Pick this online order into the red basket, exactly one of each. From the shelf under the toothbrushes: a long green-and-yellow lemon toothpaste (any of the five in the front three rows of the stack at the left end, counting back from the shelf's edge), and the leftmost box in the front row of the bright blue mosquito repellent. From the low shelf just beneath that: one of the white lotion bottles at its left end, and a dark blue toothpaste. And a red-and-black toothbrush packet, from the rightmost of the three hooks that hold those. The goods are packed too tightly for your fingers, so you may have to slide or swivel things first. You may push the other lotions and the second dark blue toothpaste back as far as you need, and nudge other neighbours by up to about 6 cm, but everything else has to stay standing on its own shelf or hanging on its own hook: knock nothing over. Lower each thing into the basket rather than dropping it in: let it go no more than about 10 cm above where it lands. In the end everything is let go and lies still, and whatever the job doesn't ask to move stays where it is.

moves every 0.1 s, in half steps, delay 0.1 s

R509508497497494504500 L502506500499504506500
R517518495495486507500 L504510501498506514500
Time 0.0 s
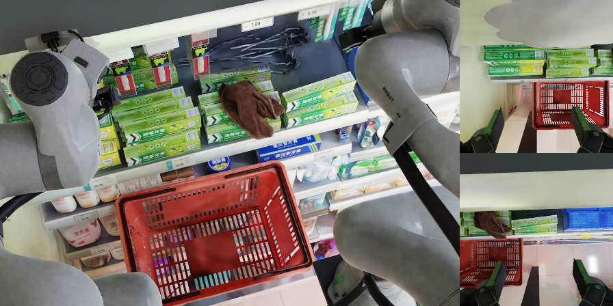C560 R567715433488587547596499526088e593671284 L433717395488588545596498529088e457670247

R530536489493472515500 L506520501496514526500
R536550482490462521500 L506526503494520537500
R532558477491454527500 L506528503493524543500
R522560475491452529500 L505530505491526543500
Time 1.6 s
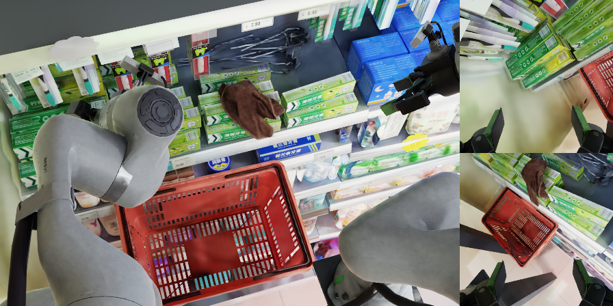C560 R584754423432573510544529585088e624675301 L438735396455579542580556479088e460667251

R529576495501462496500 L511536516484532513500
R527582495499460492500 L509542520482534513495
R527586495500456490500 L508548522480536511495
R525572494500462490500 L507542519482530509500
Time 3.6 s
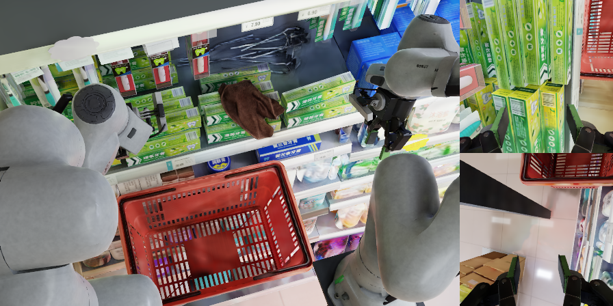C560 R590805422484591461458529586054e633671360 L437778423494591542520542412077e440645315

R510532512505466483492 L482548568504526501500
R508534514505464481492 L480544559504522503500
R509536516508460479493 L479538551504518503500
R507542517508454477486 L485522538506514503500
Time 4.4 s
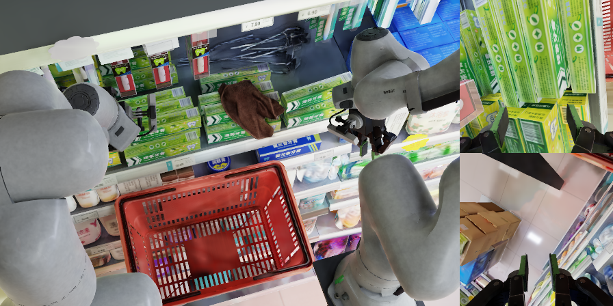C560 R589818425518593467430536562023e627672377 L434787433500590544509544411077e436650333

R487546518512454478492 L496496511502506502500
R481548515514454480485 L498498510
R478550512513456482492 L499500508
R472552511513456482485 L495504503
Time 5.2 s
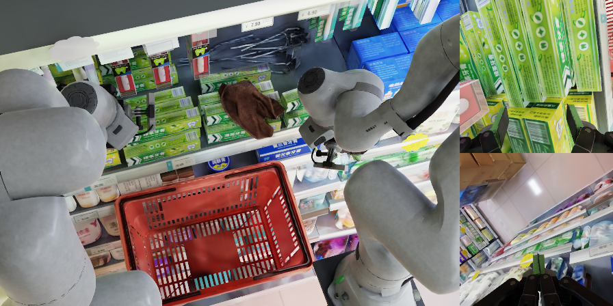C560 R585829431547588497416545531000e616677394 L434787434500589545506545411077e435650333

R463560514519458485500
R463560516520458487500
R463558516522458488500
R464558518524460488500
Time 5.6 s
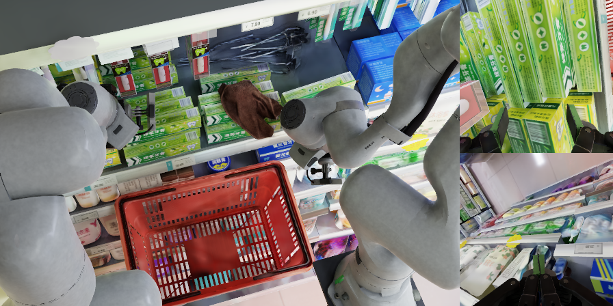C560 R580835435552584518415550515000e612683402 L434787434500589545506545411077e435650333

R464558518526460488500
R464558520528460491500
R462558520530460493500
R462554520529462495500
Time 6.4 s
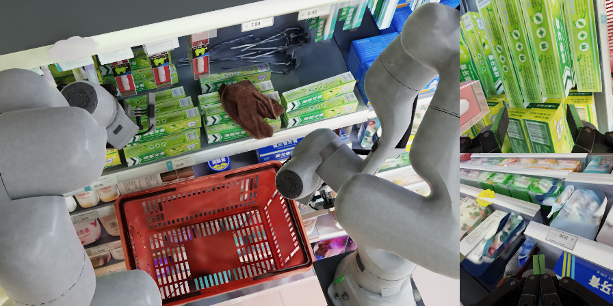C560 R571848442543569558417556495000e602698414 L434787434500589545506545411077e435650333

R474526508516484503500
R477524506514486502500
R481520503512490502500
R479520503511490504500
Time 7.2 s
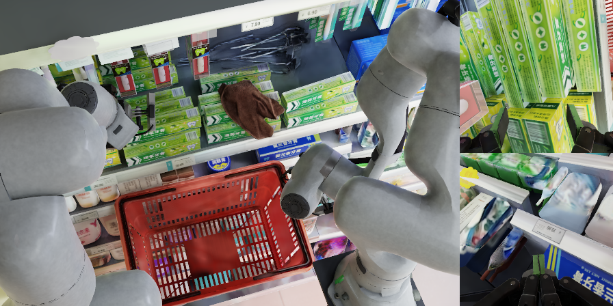C560 R567851444533563570418556489000e599704417 L434787434500589545506545411077e435650333

R492512497e488516508
R492510499
R492508499
R494508497
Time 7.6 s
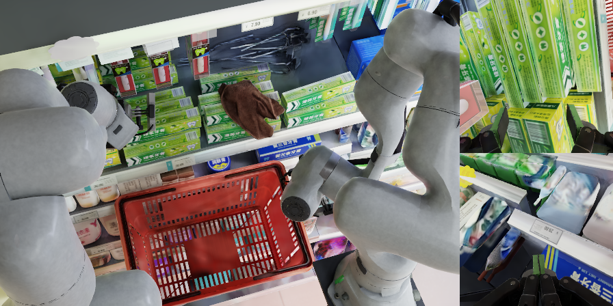C560 R566852444532562572417555489000e598705418 L434787434500589545506545411077e435650333

R496508497
R498506498
hold
hold
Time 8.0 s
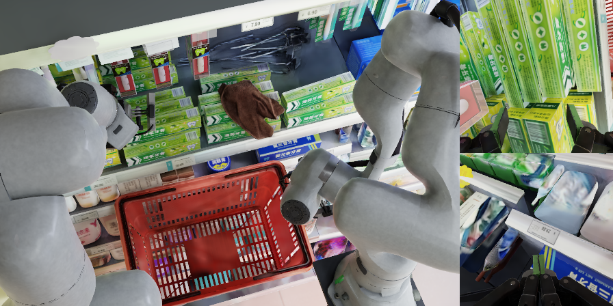C560 R565853444531561572417555490000e597707419 L434787434500589545506545411077e435650333

hold
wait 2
R497500518504498499500
R492504535506494499500
R489508551509492497500
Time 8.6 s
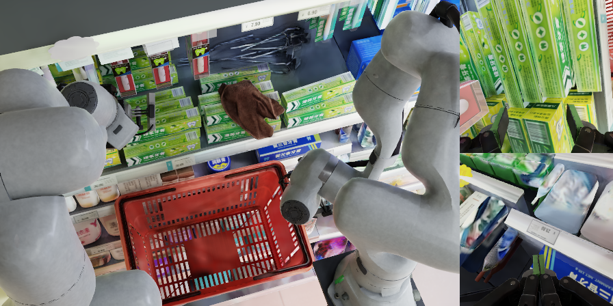C560 R565853446531560574417555490000e597707419 L434787434500589545506545411077e435650333

R486512556509490497500
R480514555507490495500
R477512553503488494500
R475512551499488494500
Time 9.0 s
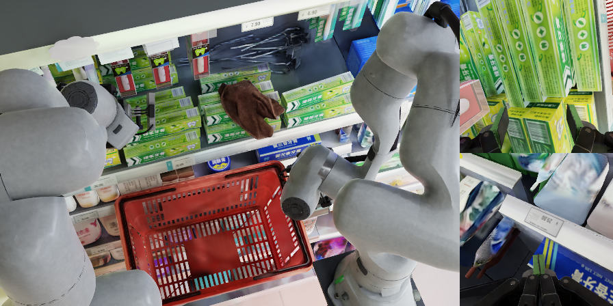C560 R563853454528555578418556490000e595708420 L434787434500589545506545411078e435650333

R473510550497488491500
R473508552500488490500
R471506554500488490500
R465508553502486490500
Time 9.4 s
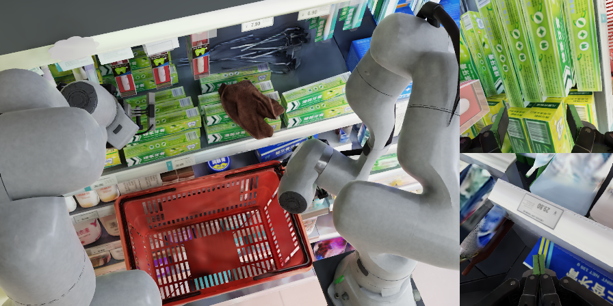C560 R560853461527553580420558488000e592709420 L434787434500589545506545411078e435650333

R461508550502486490500
R459508550504486490500
R459508550504486490500
R469508537501488492500e495520505
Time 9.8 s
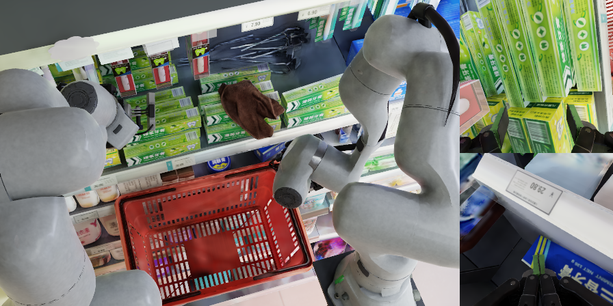C560 R556853467524550583422561486000e590711421 L434787434500589545506545411078e435650333

R480508525499490492500e504516503
R498498487494498497514
R512486453491504503500
R519476434491506505500
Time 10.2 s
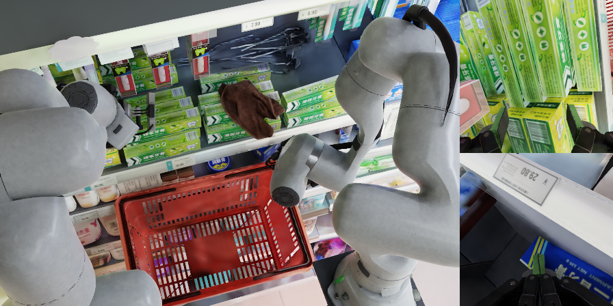C560 R553854469522549584423562484006e589712422 L434787434500589545506545411078e435650333

R526464417490510509495
R532452410492514511494
R532446418492514511494
R513442425495520517515e513436482
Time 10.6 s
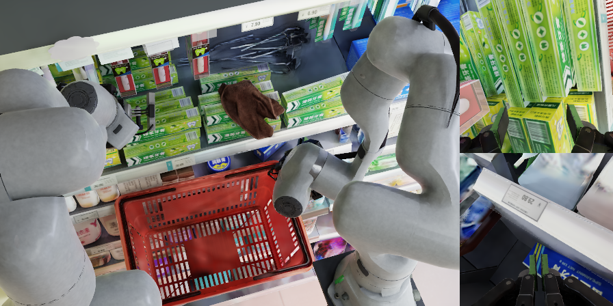C560 R556854456523554581419557485008e592711421 L434787434500589545506545411078e435650333

R494440430498526524515e500442486
R464444439501530529534
R440448445502532533521
R456460462502524523519
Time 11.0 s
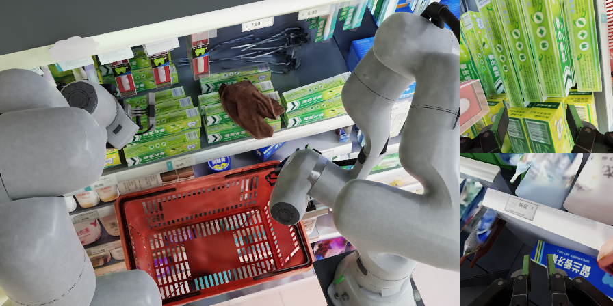C560 R552849448525557578411545495030e594709420 L434787434500589545506545411078e435650333

R453470464502526525525e484494501
R448482459502532527519e485512506
R432488460505536531530
R417494463509536532519
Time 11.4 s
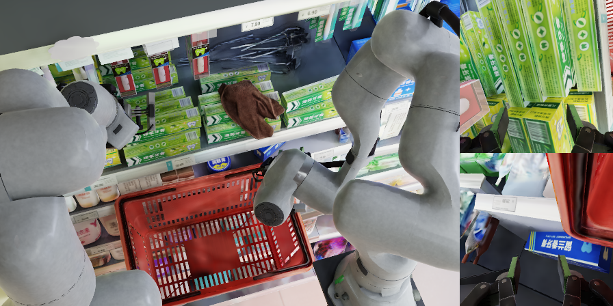C560 R542844444526558577405528510061e590710421 L434787434500589545506545411078e435650333

R418506472511536528516
R428518484512534524506
R439522490509532518500
R463522492504524511500e487574506
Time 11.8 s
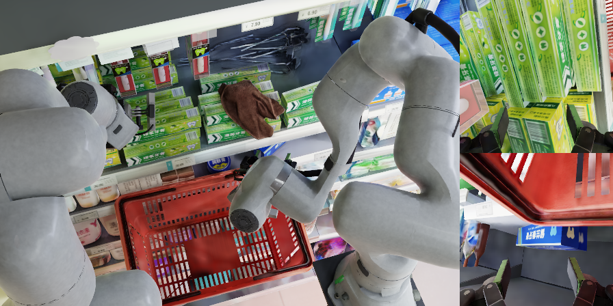C560 R530844442528555579404512526077e586718423 L434787434500589545506545411078e435650333

R471518493503520509500e493562503
R477512494501520508500
R478508496503518509500
R476504498503514507500
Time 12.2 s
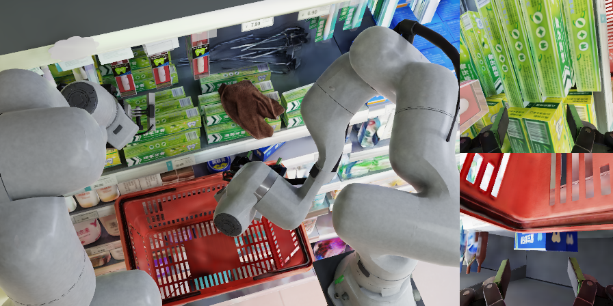C560 R526846442531554578406507533077e583726423 L434787434500589545506545411078e435650333

R476504496501512506500
R474502496501512506500
R476502496501512506500
R476502496501512504500
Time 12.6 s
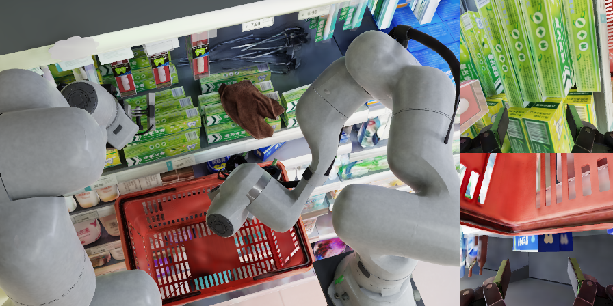C560 R523847442532553579407502537077e581730424 L434787434500589545506545411078e435650333

R485502495500510502500
R489500494498508502500
R493500493496506499500
R497498493496506499500
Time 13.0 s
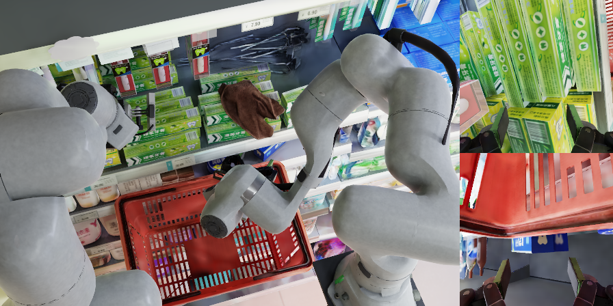C560 R521847443533552579408499539077e579732424 L434787434500589545506545411078e435650333

R497496493496506499500
R497496493496506499500
R499498492496504499500
R501498494
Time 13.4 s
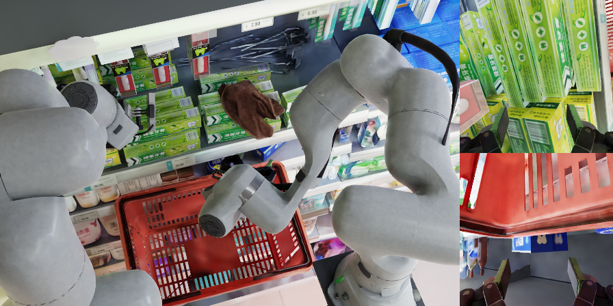C560 R520847442534552578409499541077e579732423 L434787434500589545506545411078e435650333

R503500496
hold
hold
hold
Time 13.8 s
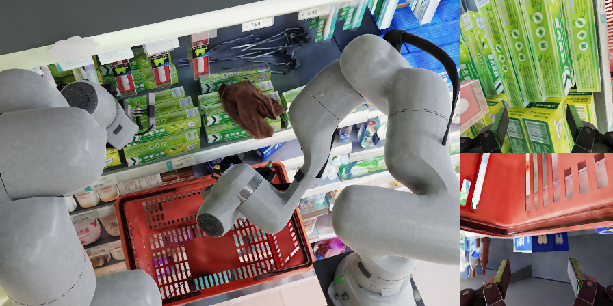C560 R520847442535553578409500541077e579732423 L434787434500589545506545411078e435650333

hold
R510508514
R517516529
R525524543
R528530549496498499500
R527532553
R523528555498494500500
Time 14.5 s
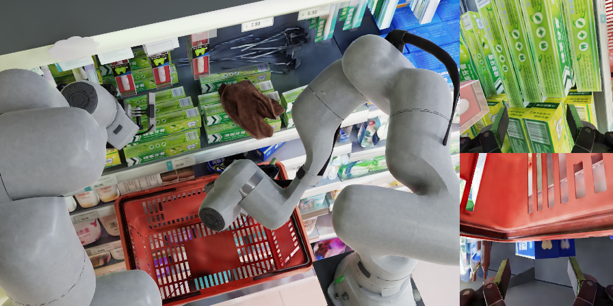C560 R524851447538553576411501545077e581733423 L434787434500589545506545411078e435650333

R517522554500492500500e510480500
R514518551500490500500e506478501
R509514552502488500500
R507510554502486500500
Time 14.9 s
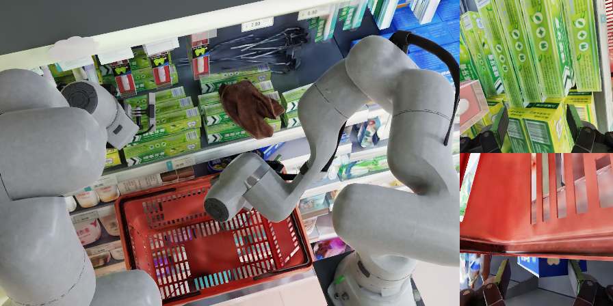C560 R528855451539554574411501546077e583733423 L434787434500589545506545411078e435650333

R504502545504486501500
R500500500500500500500
hold
hold
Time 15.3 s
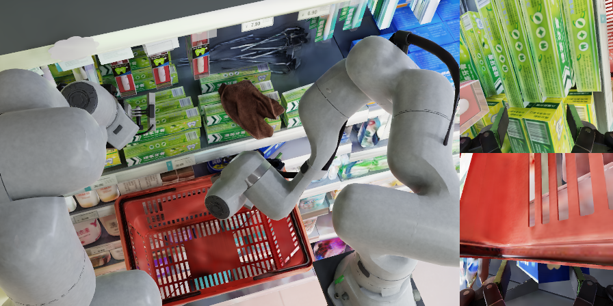C560 R528855453540554574412501547077e583733423 L434787434500589545506545411078e435650333

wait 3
R500494498499494496500
R500488498499490492500
R500484498498488489500
R498482502499482484500
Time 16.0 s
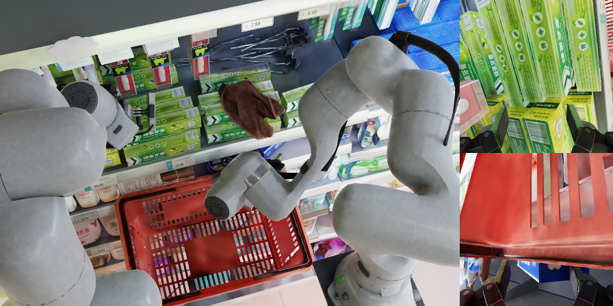C560 R528855452540554574411503546077e583733423 L434787434500589545506545411078e435650333

R496478510501478482500
R493478517501476480500
R492480523503474480500
R493480527505476483500
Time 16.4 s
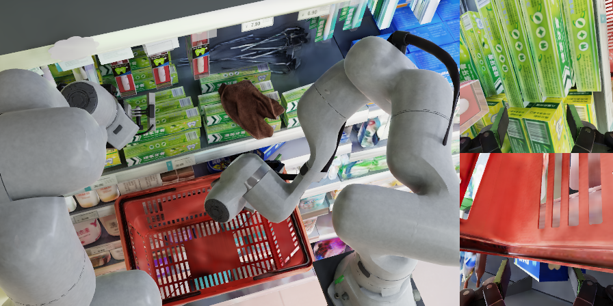C560 R528855450539554574409511540077e582733423 L434787434500589545506545411078e435650333

R496480536506480487500
R497480544508484491500e491476503
R497480544507486493500e496476501
R498482546507486495500
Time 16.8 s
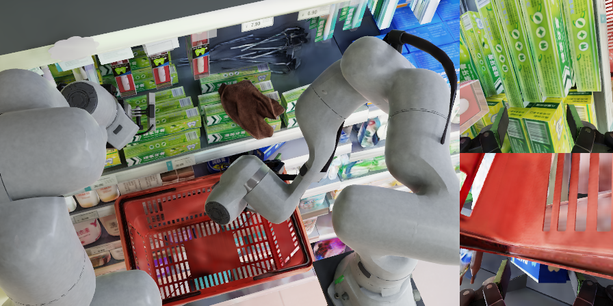C560 R528855452539553576408515537077e580733423 L434787434500589545506545411078e435650333

R500486545507486497500
R501488543507488497500
R502488537507488497500
R499488532504488499500
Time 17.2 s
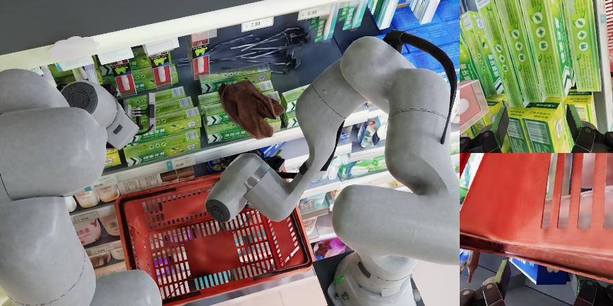C560 R529855454540551576409515537077e581733423 L434787434500589545506545411078e435650333

R495486530504486499500
R495486528504486499500
R495486528504486499500
R498488524504490499500
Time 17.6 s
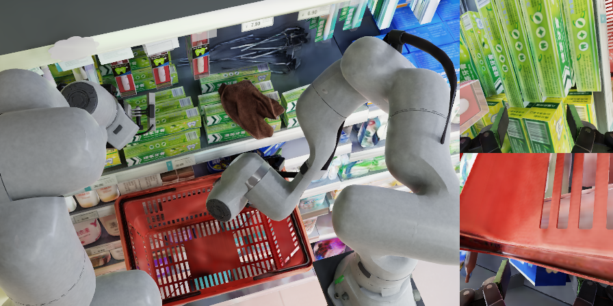C560 R528855455538551577408515536077e581733423 L434787434500589545506545411078e435650333

R499488516502492498500
R499490508
R498492502
R499494496
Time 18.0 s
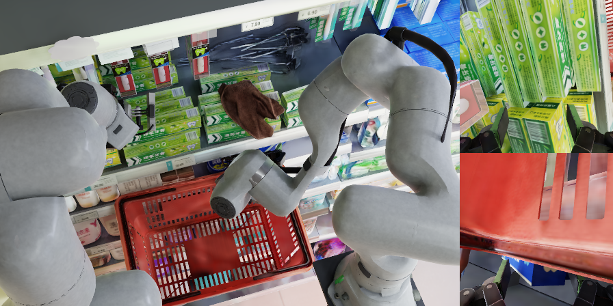C560 R528854458536550579407515533077e581731424 L434787434500589545506545411078e435650333

R499498496
R499500496
hold
hold
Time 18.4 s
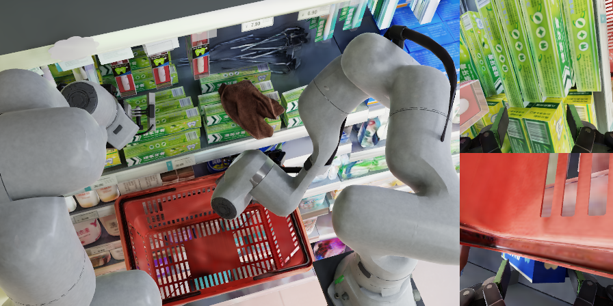C560 R528854458535550579406516532077e581730424 L434787434500589545506545411078e435650333

hold
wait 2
R502500500505508509460
R502502500507512517460
R500506498508516526460
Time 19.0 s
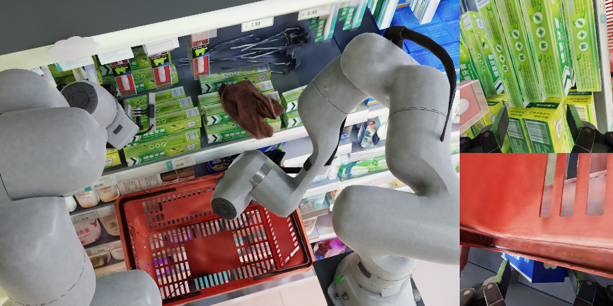C560 R528854458535549580406514532068e581730424 L434787434500589545506545411078e435650333

R502512498505520529460
R502512498502516523460e516510499
R501512496499510516464e516510499
R501512494498508510465
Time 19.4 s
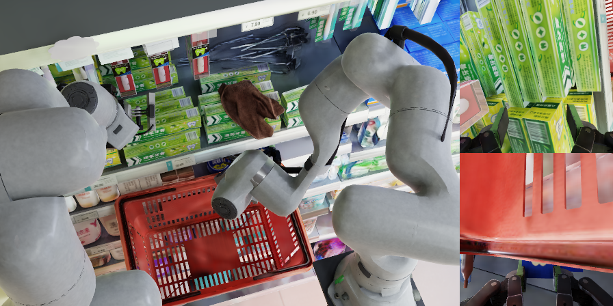C560 R528854458535549580408503538035e581730424 L434787434500589545506545411078e435650333

R501512494496506510465
R501498494501506506465
R499486494508506503490
R499474494512506500490
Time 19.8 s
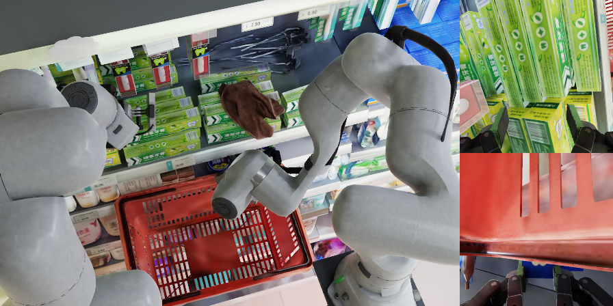C560 R528853458535549580408502539035e581730424 L434787434500589545506545411078e435650333

R499462494515504496490
R495456495517502495490
R493452495519502493490
R492462497515502494490
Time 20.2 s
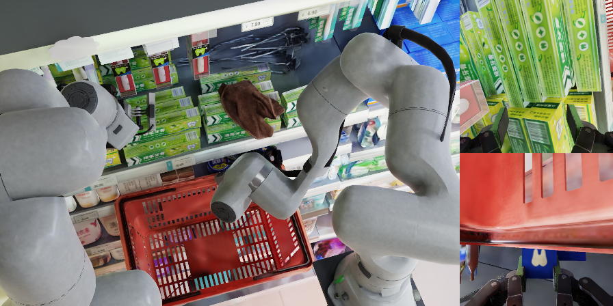C560 R529849457537543582409501540035e579730424 L434787434500589545506545411078e435650333

R492474499511500498490
R485480479504502501490
R480478462499502504490
R476476449497504504490
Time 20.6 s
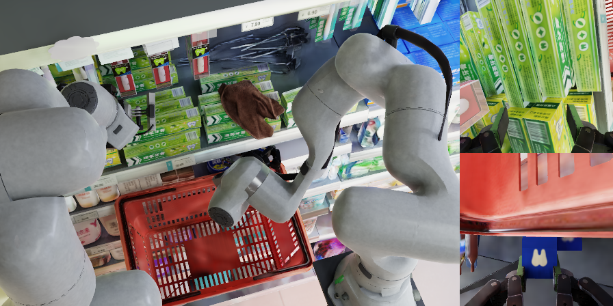C560 R527846456536540584408500539035e577730424 L434787434500589545506545411078e435650333

R477476445495504503490
R484482449495506503490
R492488462496508501490
R496490467496508501490
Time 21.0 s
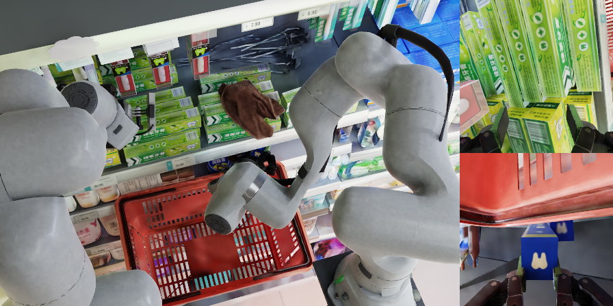C560 R523844449534543584407498538035e577729424 L434787434500589545506545411078e435650333

R497492469496508501490
R497494469496508501490
R497494469496508499490
R497494469496510499490
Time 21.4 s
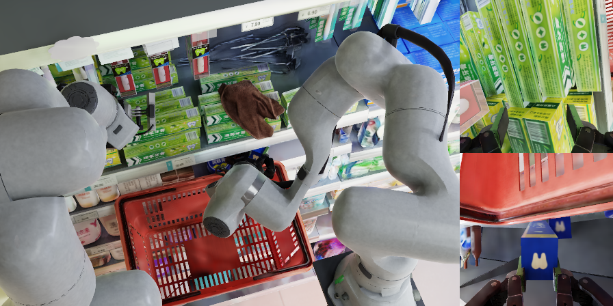C560 R522843447533544584407498538035e577729424 L434787434500589545506545411078e435650333

R497494469496510499490e504522499
R497496471496510499490e504524499
R500500474496510499490
R504502478496510499490
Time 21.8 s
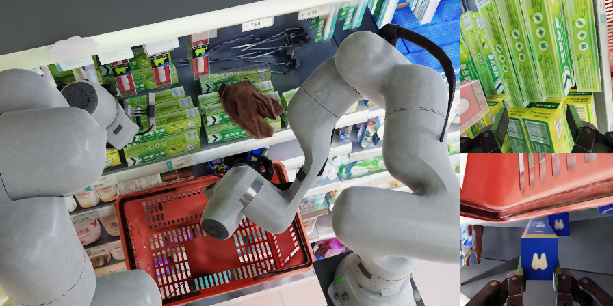C560 R521842445533544584407497538035e577729424 L434787434500589545506545411078e435650333

R505504481496510499490
R505504483496510499490
R505504483496510499490
R505504483496510499490
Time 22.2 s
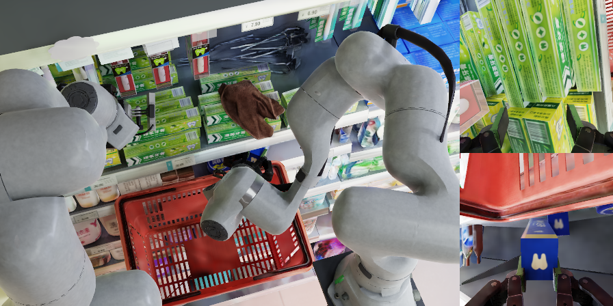C560 R521841444533544583408497538035e576730424 L434787434500589545506545411078e435650333

R505506485496508499490
R506506491496506499490
R507508497496506499490
R506506501
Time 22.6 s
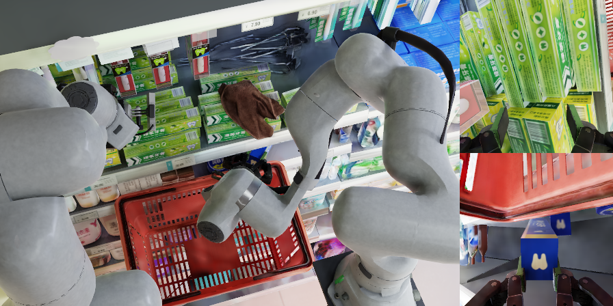C560 R521841442536545582409498541035e577731424 L434787434500589545506545411078e435650333

R504506503
R501504504
R497504504
R498502502
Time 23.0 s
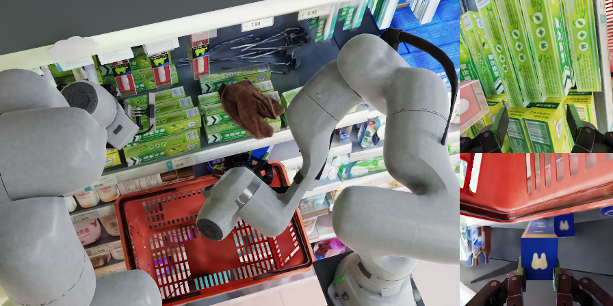C560 R522842442537546581410498543035e578732424 L434787434500589545506545411078e435650333

R496502501
R496500501
R496500501
R491496484494500501490
R485490467486502502490
R478478441479506505490
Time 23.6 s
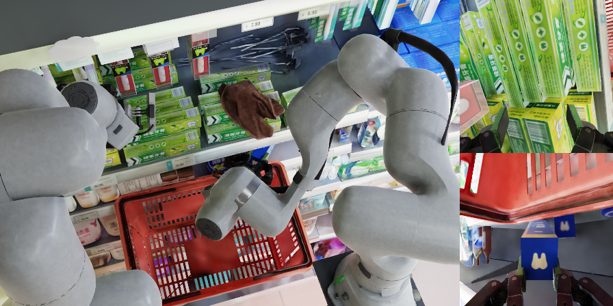C560 R522842442538547580410499543035e578732424 L434787434500589545506545411078e435650333

R472468424474508508490
R475464421474508508490
R482458418478510510490
R486454414482512513490e514490500
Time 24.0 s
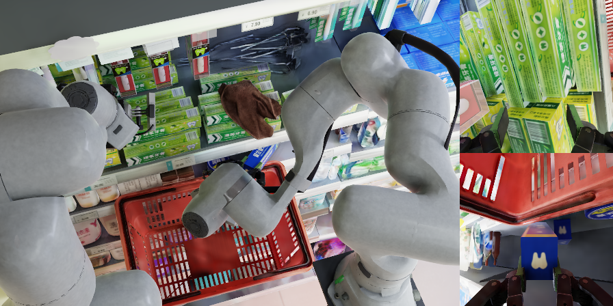C560 R516838431540558571412502548035e578732424 L434787434500589545506545411078e435650333

R490456415485512514490e508484501
R491456411492516521490
R491454407502520525490
R496460416504520523490e486488502
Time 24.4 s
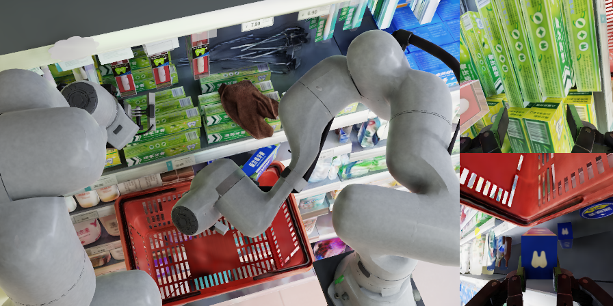C560 R513832420541566563416499555035e578731424 L434787434500589545506545411078e435650333

R498470418511520528490e478490500
R499474425521520532490
R499484433528518535490
R503490438532514538490
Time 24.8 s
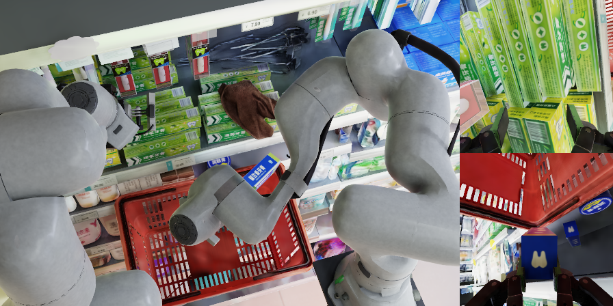C560 R512829410538569561423487563035e576731424 L434787434500589545506545411078e435650333

R501506445532510540490e464494500
R501516456531508544490e468498499
R499528467528506547490
R498534475526504549490
